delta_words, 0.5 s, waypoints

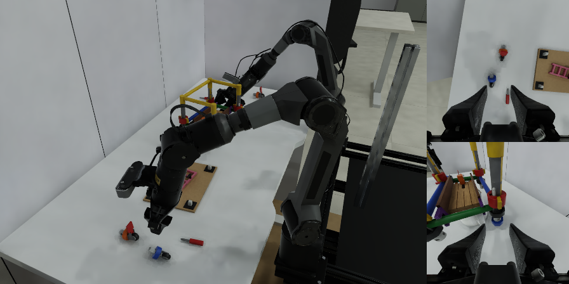R 18 571 1112, -71 44 -55, -61 1 79, 47. L -118 532 505, -24 97 10, 20 -5 98, 47. Camera 643, 0 55 84, 100 0 0

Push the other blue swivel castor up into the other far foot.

R right 0 tipaway 0 open 1 L left 1 down 29 near 16 tipnear 1 ccw 2 tipright 3 open 1
